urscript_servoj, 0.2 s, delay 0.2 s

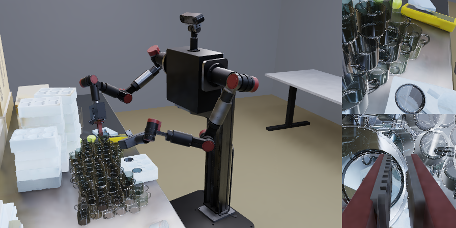R joints 150 -91 -96 -62 31 111 20, 543 -149 239, 10 41 -91, -3 -91 -42, 8. L joints -105 -104 119 -87 -53 73 55, 439 -59 205, -4 -92 -40, -99 -1 13, 69. Torso joints 650. Base. Camera 1165 1460 964, -52 -78 -34, -83 55 0
servoj([2.6175, -1.5847, -1.6678, -1.0780, 0.5331, 1.9329, 0.3560]) # right
rq_move(224) # right
servoj([-1.8261, -1.8228, 2.0763, -1.5131, -0.9219, 1.2713, 0.9528]) # left
rq_move(3) # left
set_torso([0.650])
set_base([0.000, 0.000, 0.0000])

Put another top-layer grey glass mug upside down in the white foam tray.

servoj([2.6230, -1.6238, -1.5410, -1.0486, 0.5051, 2.0076, 0.5506]) # right
rq_move(247) # right
servoj([-1.8037, -1.8183, 1.9769, -1.4916, -1.0744, 1.2564, 1.0412]) # left
rq_move(2) # left
set_base([0.000, 0.000, 0.0001])
